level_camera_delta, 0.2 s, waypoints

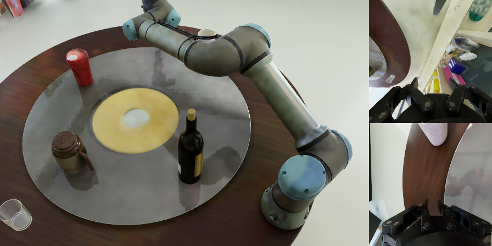R -135 893 1275, -1 92 38, -11 38 -92, 31. L 1 552 -124, -49 87 -3, 8 1 -100, 88. Camera 980, 0 77 63, 100 0 0

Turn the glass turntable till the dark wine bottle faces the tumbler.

R501515501497500499469
